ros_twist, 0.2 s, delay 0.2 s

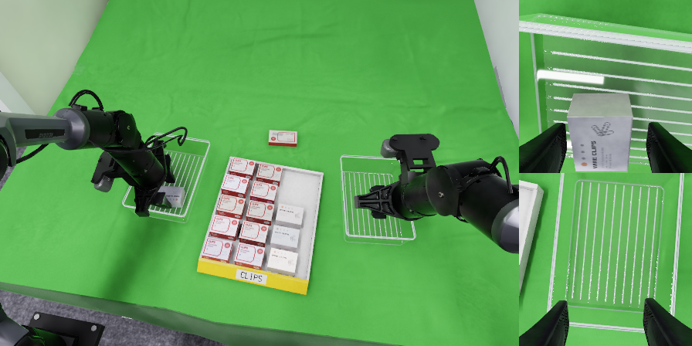R 323 -226 126, 36 9 -93, 19 -98 -2, 50. L 329 212 28, 2 -18 -98, 100 8 0, 53. Camera 12 -38 689, 51 8 -85, 15 -99 0

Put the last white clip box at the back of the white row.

right_twist: {linear: {x: 0.000, y: 0.000, z: 0.000}, angular: {x: 0.00, y: 0.00, z: 0.00}}
right_gripper: {position: 0.050}
left_twist: {linear: {x: -0.001, y: 0.003, z: 0.003}, angular: {x: 0.00, y: 0.00, z: 0.00}}
left_gripper: {position: 0.055}
